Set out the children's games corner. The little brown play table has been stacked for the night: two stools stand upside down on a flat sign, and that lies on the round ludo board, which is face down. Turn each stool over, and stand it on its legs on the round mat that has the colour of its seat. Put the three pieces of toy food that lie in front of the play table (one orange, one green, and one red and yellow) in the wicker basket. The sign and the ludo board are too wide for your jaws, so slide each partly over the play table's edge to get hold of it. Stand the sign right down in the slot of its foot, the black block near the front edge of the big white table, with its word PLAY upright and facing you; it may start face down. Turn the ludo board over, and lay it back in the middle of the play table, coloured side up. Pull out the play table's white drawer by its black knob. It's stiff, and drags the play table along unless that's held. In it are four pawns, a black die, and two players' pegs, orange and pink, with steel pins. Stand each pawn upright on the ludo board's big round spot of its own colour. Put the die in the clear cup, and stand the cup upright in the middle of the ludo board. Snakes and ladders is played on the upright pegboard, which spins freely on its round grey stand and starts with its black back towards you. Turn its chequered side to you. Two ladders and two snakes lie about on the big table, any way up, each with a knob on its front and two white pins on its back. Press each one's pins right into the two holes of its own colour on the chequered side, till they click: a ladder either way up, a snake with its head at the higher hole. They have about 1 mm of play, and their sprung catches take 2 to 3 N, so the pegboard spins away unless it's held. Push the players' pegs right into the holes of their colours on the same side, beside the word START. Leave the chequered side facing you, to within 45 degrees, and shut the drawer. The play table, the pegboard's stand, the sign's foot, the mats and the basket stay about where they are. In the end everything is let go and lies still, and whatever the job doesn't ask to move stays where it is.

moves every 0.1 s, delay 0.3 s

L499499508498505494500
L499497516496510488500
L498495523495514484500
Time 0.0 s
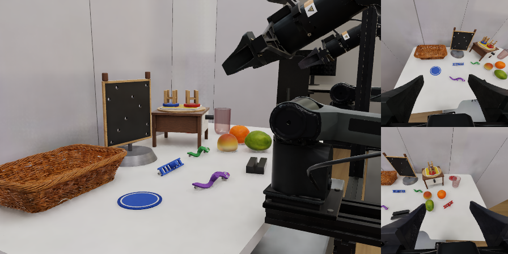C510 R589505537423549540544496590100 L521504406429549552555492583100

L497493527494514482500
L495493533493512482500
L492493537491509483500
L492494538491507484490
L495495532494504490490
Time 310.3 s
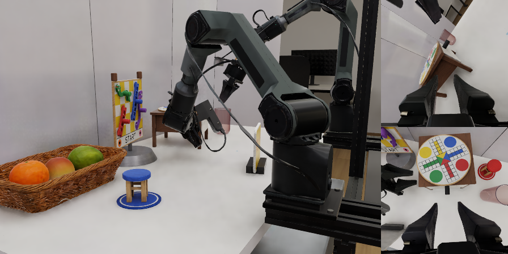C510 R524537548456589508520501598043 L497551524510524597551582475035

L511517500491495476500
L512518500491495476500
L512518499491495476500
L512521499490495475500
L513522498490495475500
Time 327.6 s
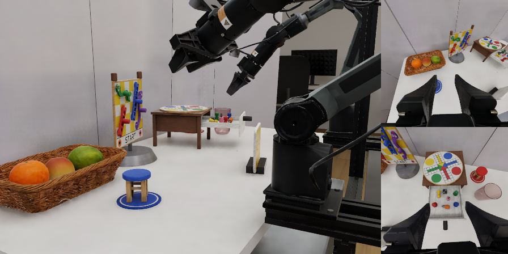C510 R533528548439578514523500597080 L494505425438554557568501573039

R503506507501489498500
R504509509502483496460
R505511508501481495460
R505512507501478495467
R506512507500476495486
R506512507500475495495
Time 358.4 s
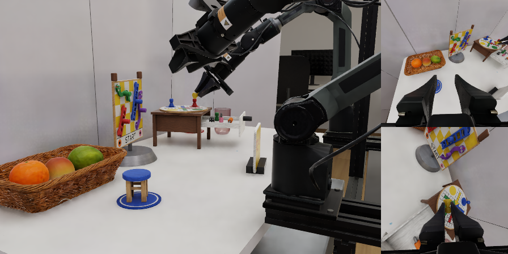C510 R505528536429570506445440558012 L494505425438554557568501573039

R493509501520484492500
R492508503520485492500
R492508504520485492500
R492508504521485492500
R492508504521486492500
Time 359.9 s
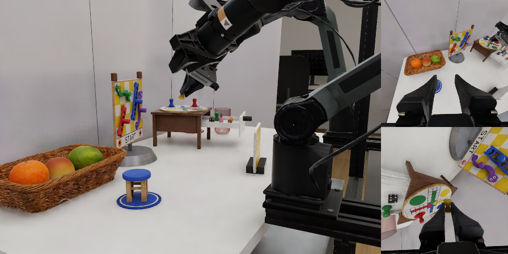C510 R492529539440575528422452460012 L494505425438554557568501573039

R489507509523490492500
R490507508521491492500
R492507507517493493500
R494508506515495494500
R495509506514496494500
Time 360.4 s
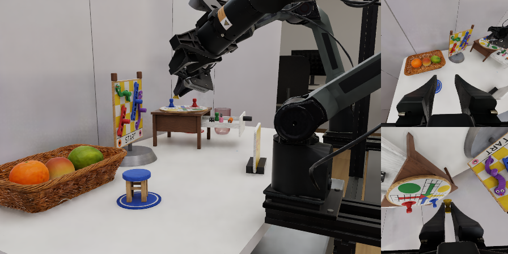C510 R487529541442571540426475437012 L494505425438554557568501573039

R494510506514496494500
R494510505513496494500
R496508505509497496500
R499506504506498497500
R500505504504499498500
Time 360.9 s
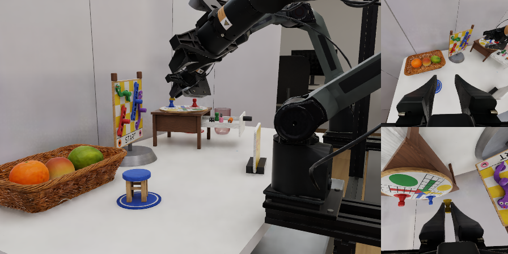C510 R484531542443567548431491429012 L494505425438554557568501573039

R500505503503500498500
R501506503502500498500
R501506503502500498500
R501505502
R501503502
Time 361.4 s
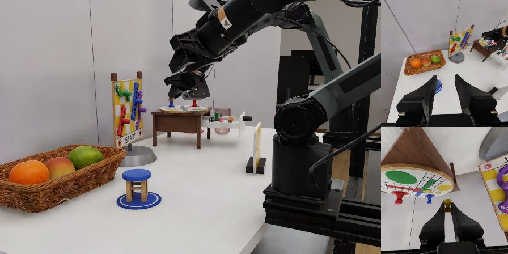C510 R483531542443566549432496427012 L494505425438554557568501573039

R501502502
hold
hold
hold
R501506501
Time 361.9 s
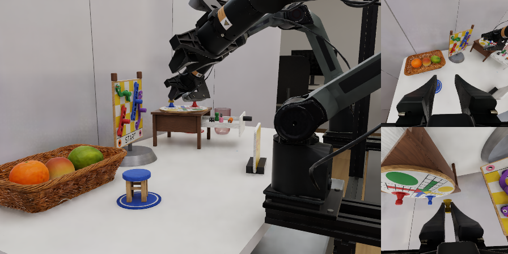C510 R483532543444566550432498427012 L494505425438554557568501573039

R501509501
R501511501
R501511501
R500510501
R500510501
R499509499
R499509499
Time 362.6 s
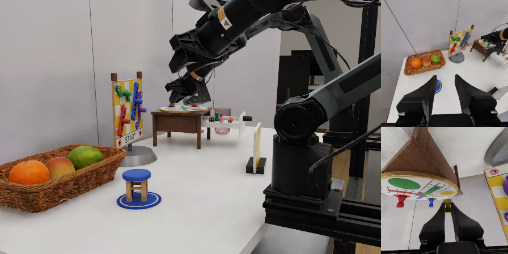C510 R484535543445565552432501427012 L494505425438554557568501573039

R499506499
R499504499
R499502499499500501515
R500502499499500501515
R500502499499500501509
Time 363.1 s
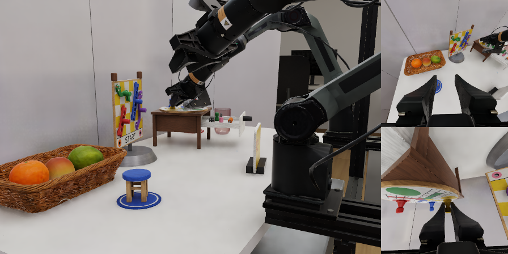C510 R484538544445565552432501427012 L494505425438554557568501573039

hold
hold
hold
hold
hold
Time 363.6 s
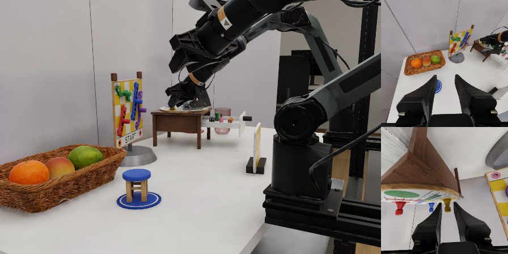C510 R484539543444565551432499427026 L494505425438554557568501573039

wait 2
R507492495499501500500
R514485489498502500500
R518481488496506502500
R519479490493510504500
R518484497490515505500
R517489502488519506500
R517492505486521507500
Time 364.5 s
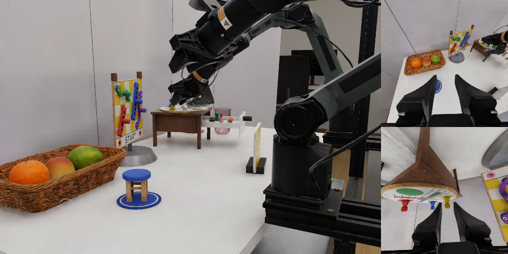C510 R487536541445566551430497428026 L494505425438554557568501573039

R515492505486522508500
R514491506486522508500
R514490508486523508500
R514490508485523509506
R514490508485523509506
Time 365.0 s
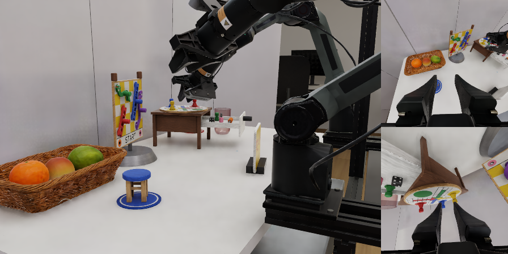C510 R493534542452570553416482449026 L494505425438554557568501573039

R513491508485523509500
R513491507485523509500
R513492507485523509500
R513492506485523509500
R513492506485522509500
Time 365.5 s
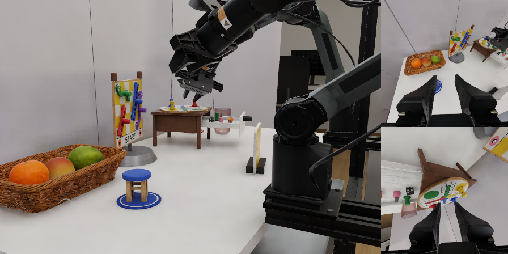C510 R498533544460575553408468477031 L494505425438554557568501573039

R513493506485522508500
R513493505485523508500
R513494505485523508500
R513494505485523509500
R512495505485522509500
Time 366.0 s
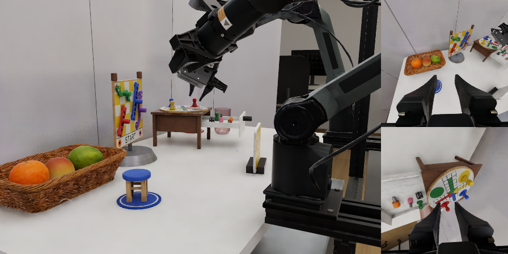C510 R504532548468581549411456514031 L494505425438554557568501573039

R512496505485522509500
R513498504485522508500
R514499504485522508500
R514499503485522508500
R514500503485522508500
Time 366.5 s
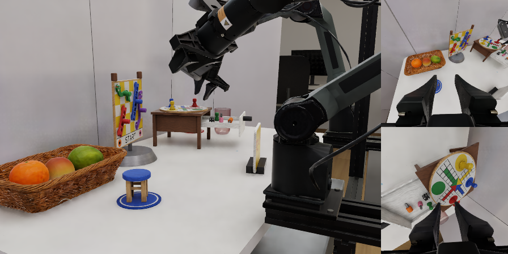C510 R508532551473586543426453548031 L494505425438554557568501573039

R512500503485522509500
R511500503485521509500
R509500502485521510500
R509500502485521510500
R508500502485521510500
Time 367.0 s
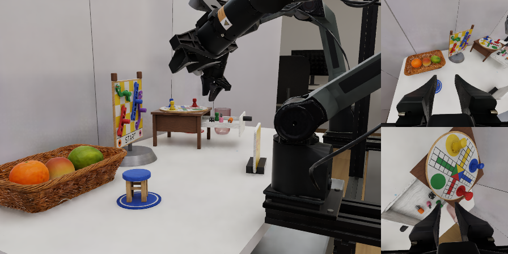C510 R515534554478591534449459575031 L494505425438554557568501573039

R508500503485521510500
R508500503485521510500
R508500503486522510500
R508500502486522510500
R507500502487520510500
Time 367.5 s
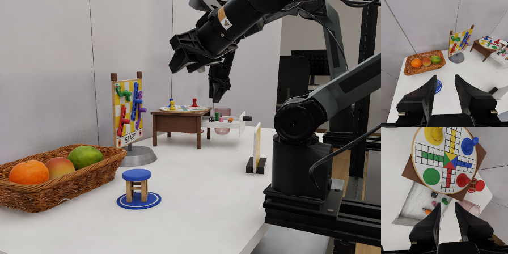C510 R520536556477594524478471593031 L494505425438554557568501573039

R505499502488517509500
R503498501489515508500
R502498501490514508500
R502498501491513508500
R502498501492513508500
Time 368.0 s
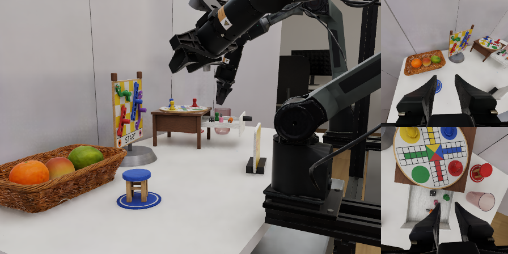C510 R524538559474595516506485599031 L494505425438554557568501573039

R501496501493511506500
R499495500496507505500
R497494499497503504500
R497494498499501503500
R496494498499501503500
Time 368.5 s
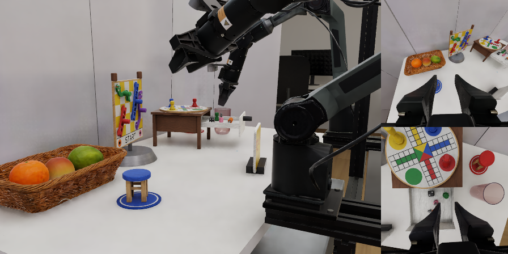C510 R527540560471595511523496597031 L494505425438554557568501573039

R496494498499501503500
R497495499
R498496499
R498498499
R499499500
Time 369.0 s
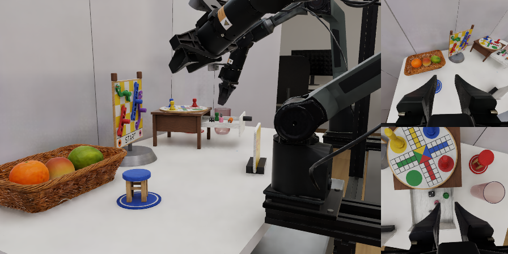C510 R526539560469595510526498597031 L494505425438554557568501573039

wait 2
R495508502
R490517504500499501500
R488523504
R488526504499499500500
R491524503
